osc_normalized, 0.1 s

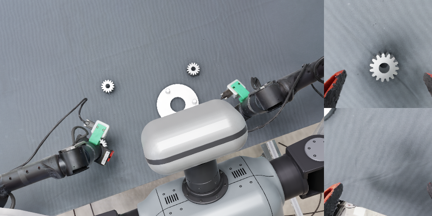R 189 -220 76, 6 15 -99, 26 -96 -13, 90. L 243 234 60, 18 -19 -96, -72 -70 0, 91. Camera 95 76 1314, 15 -6 -99, -34 -94 0

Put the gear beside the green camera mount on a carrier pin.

[0.000, 0.000, 0.000, 0.000, 0.000, 0.000, -0.99, 0.000, 0.000, -0.010, 0.000, 0.000, 0.000, -1.00]
